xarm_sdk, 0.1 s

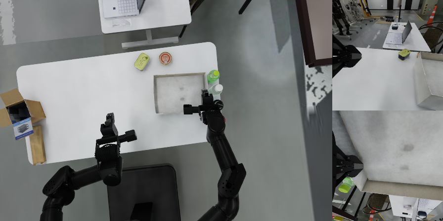R 622 -472 134, 67 -6 -74, 74 1 67, 0. L 538 15 262, 75 3 -66, -66 -10 -75, 0. Camera 470 -233 1366, 6 -2 -100, -11 -99 1
right.set_servo_cartesian([622.1, -472.1, 134.1, 138.0, 2.9, 88.4])
right.set_gripper_position(0)
left.set_servo_cartesian([537.6, 15.1, 262.3, -131.6, -3.3, -85.0])
left.set_gripper_position(0)

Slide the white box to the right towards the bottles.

right.set_servo_cartesian([620.8, -490.4, 133.1, 138.0, 3.1, 87.8])
left.set_servo_cartesian([537.5, 15.3, 262.3, -131.6, -3.3, -84.9])
